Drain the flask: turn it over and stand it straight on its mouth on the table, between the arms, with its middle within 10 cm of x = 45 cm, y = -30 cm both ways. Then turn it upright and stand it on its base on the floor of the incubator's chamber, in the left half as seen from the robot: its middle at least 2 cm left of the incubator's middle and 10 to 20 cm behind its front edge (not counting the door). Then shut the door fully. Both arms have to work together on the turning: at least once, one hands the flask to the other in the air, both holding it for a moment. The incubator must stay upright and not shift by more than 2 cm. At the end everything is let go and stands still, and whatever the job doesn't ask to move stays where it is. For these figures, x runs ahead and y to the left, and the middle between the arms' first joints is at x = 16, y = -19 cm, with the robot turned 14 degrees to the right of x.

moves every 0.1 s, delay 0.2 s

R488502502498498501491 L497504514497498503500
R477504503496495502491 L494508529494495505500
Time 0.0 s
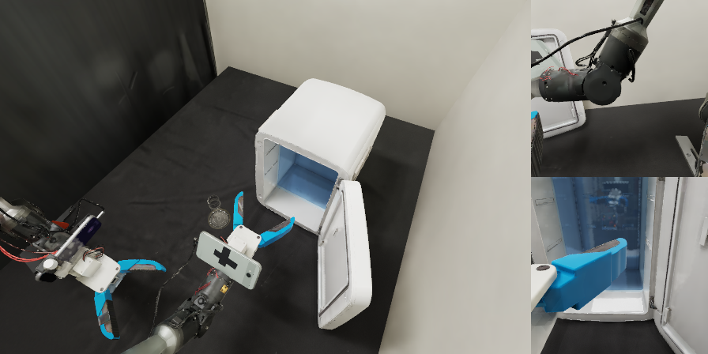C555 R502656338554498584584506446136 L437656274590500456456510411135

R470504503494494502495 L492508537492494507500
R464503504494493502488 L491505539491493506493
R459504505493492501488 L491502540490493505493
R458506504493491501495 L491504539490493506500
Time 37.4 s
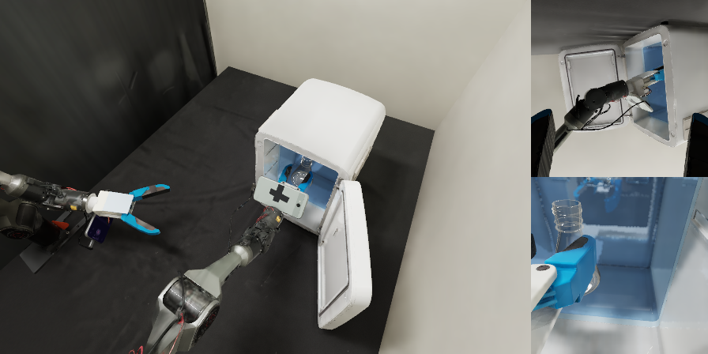C555 R527682383550515585586500450056 L429674340598519492509491599117

R485486465
R486483463502502499500
R487480463
R488478466
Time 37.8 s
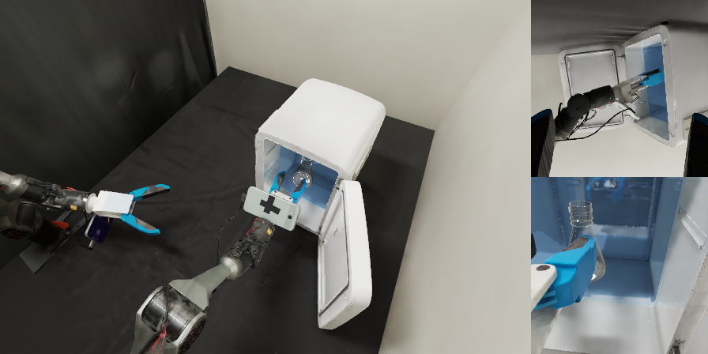C555 R521680373550515586586500450056 L429674340598519492509491599117

R492481476
R495483480
R495485482
R496485482
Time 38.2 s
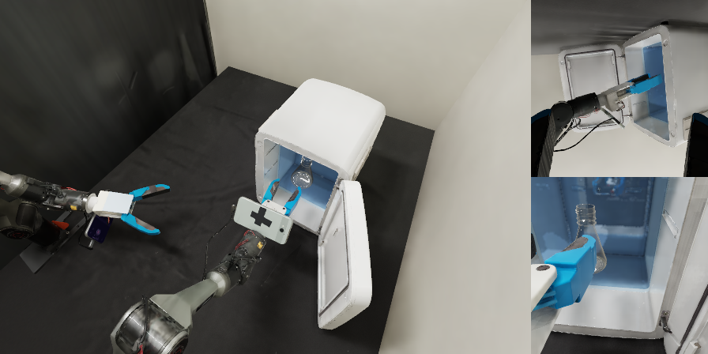C555 R516675364551513585586500449056 L429674340598519492509491599117

R496486485
R497487488
R497489490
R497489491
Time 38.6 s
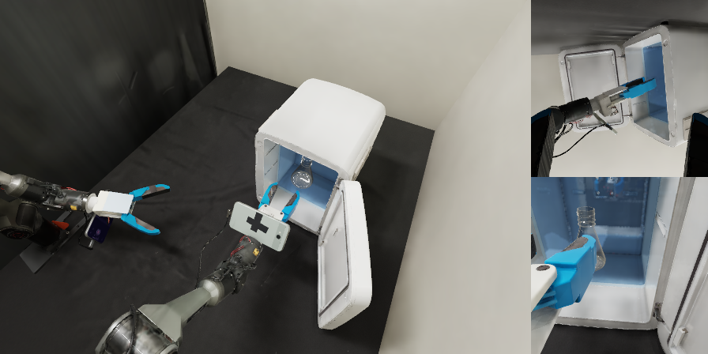C555 R515673359551513585585500448056 L429674340598519492509491599117

R497490491500501499500
R497490491
R497492493
R498494495
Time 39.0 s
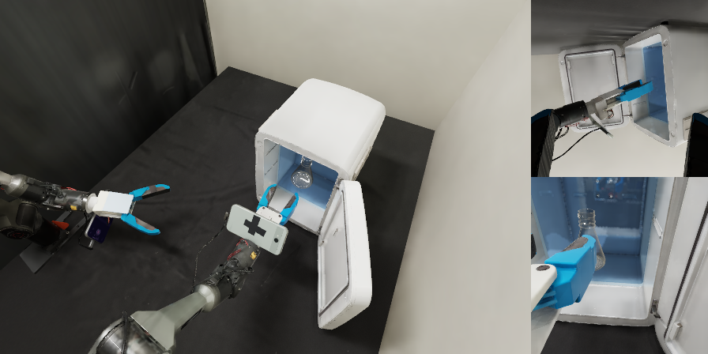C555 R514671356552513585585500448056 L429674340598519492509491599117

R499496497
R499497498
R500498498
R500498498
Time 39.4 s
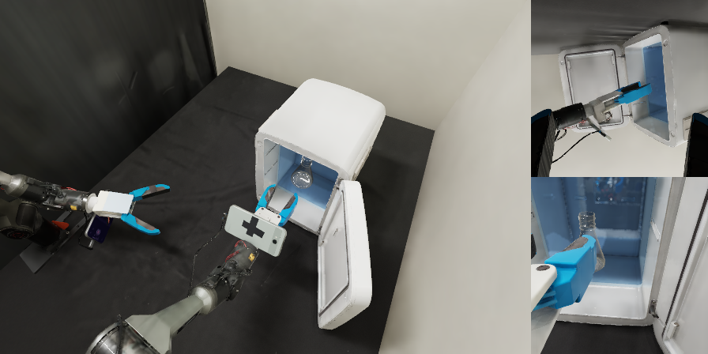C555 R513670355552512585585500448056 L429674340598519492509491599117

R500498499
hold
hold
hold
hold
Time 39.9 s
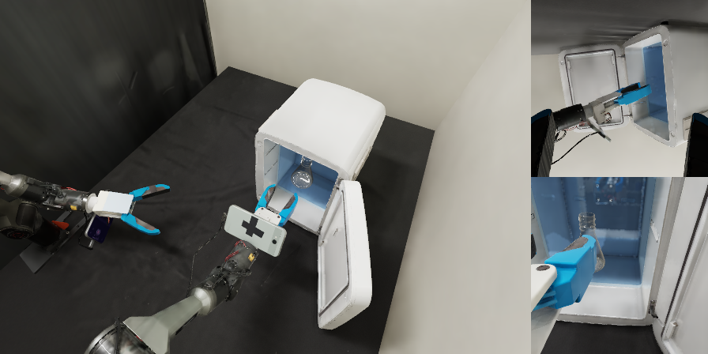C555 R513669355552513584585500448056 L429674340598519492509491599117

hold
R502500485500502499493
R504500470500505499493
R506500461500507499500
R509497457500508499493
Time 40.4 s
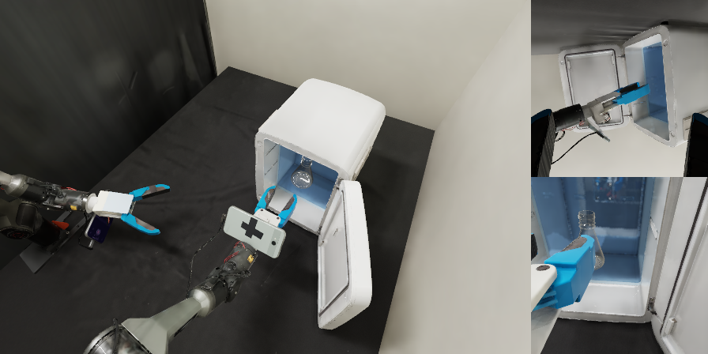C555 R513670351553514583584499446050 L429674340598519492509491599117

R509496456500509498493
R509496456500509498500
R507496469501506498500
R507496468501506499492
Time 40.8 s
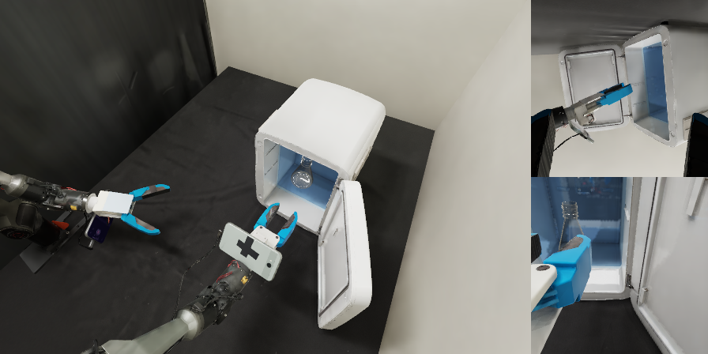C555 R515670337561515578579498439043 L429674340598519492509491599117

R507496464501506499492
R507497458500508498500
R506497469500506498500
R506497469500506498492
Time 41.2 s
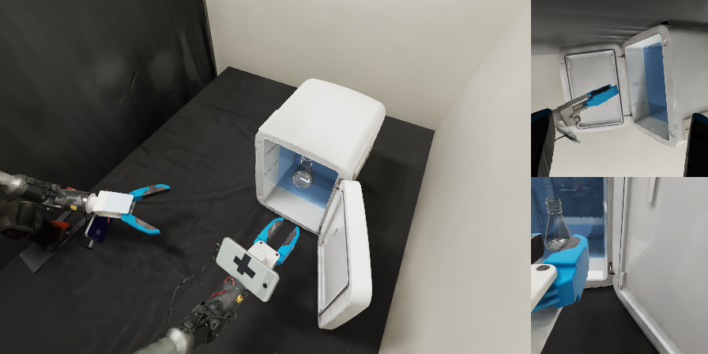C555 R516670325566515573574497433036 L429674340598519492509491599117

R507497465500507499492
R508498458500508499500
R507498468500506499500
R506500468500506499492
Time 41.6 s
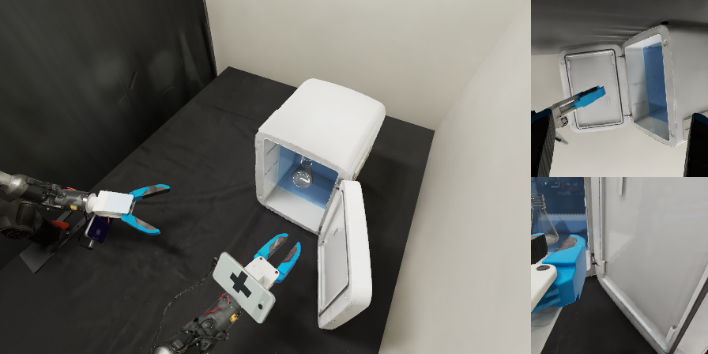C555 R518670313572515568569496428028 L429674340598519492509491599117

R505499465499506499492
R505500459499507499500
R504500470499505499500
R502502471499504499493
